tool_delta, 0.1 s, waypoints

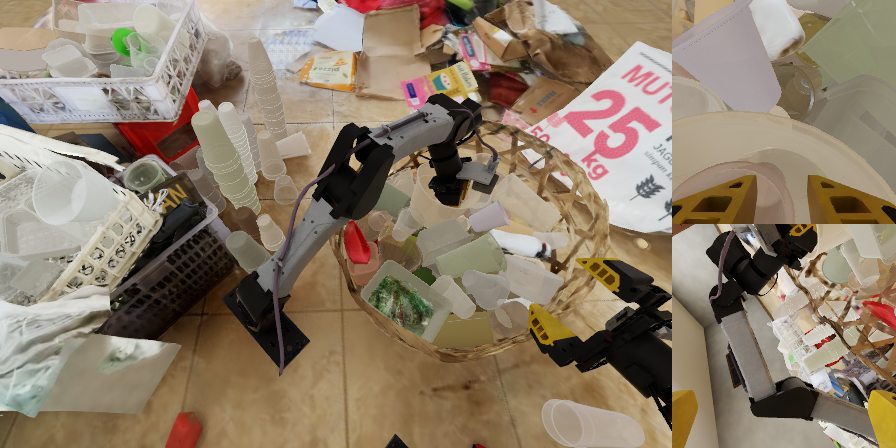R 313 394 132, -33 31 89, -33 85 -41, 87. L 300 581 421, 47 82 -32, -55 -1 -83, 24. Camera 860, 0 86 52, 100 0 0

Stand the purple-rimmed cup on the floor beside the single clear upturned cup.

R499500500500500499501 L495499502501497498499
